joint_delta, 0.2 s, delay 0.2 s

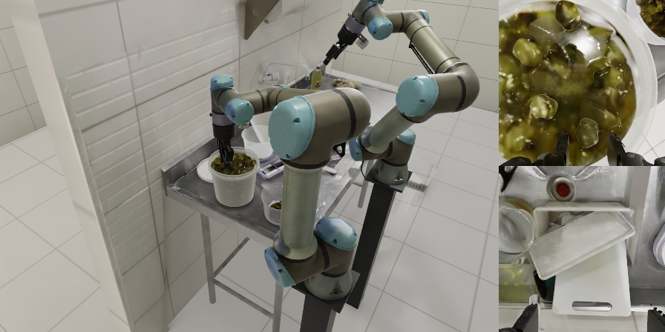R joints 45 -127 110 -96 -72 -41, 371 -396 418, 47 -2 -88, 1 100 -2, 88. L joints 61 -90 108 -109 -90 -83, 480 214 197, 0 1 -100, -82 58 0, 34. Camera -193 1052 951, 45 -67 -58, -83 -56 0

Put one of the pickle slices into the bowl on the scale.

L499513533454500499499
